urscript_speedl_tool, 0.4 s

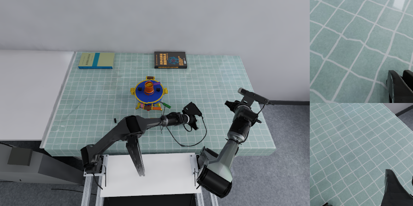R 425 684 401, 40 70 59, 83 -1 -55, 25. L 268 932 449, 61 72 33, 46 1 -89, 10. Camera 968, 1 85 52, 100 -2 0

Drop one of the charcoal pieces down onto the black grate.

speedl(in_tool([0.000, 0.000, 0.000, 0.00, 0.00, 0.00]), a=5) # right
rq_move(190) # right
speedl(in_tool([0.033, 0.001, -0.058, 0.00, 0.00, 0.00]), a=5) # left
rq_move(255) # left
